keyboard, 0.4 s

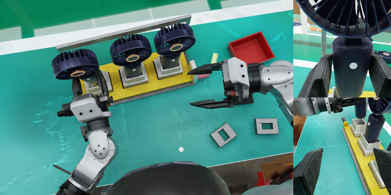R 101 573 166, -96 27 -4, -4 2 100, 63. L -131 574 206, -24 -7 97, 97 -12 23, 41. Camera 731, 0 97 25, 100 0 0

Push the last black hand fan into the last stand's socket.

L> a2 f9 w1 x41
